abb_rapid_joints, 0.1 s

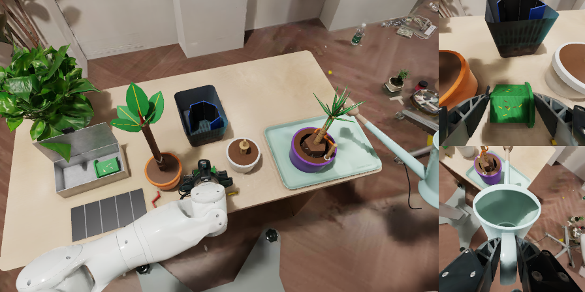R joints 82 -33 -144 -57 83 -17 69, 247 -676 269, 30 16 -94, 61 -79 6, 18. L joints 47 -70 -8 -97 -90 12 73, 442 -24 37, 66 -6 -75, -7 -100 1, 70. Camera 104 0 817, 48 -10 -87, -20 -98 0
T_ROB_R: MoveAbsJ [81.5,-32.8,-143.8,-57.0,82.9,-16.5,68.6], vmax, fine, tool0;
T_ROB_R: g_MoveTo 18.0;
T_ROB_L: MoveAbsJ [47.4,-69.6,-8.2,-97.4,-90.0,11.6,73.4], vmax, fine, tool0;
T_ROB_L: g_MoveTo 69.6;

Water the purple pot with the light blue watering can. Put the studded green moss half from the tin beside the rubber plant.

T_ROB_R: MoveAbsJ [78.6,-35.9,-140.1,-58.5,81.1,-16.2,68.6], vmax, fine, tool0;
T_ROB_R: g_MoveTo 0.0;
T_ROB_L: MoveAbsJ [47.5,-68.6,-8.4,-100.5,-90.2,11.6,75.6], vmax, fine, tool0;
T_ROB_L: g_MoveTo 81.6;
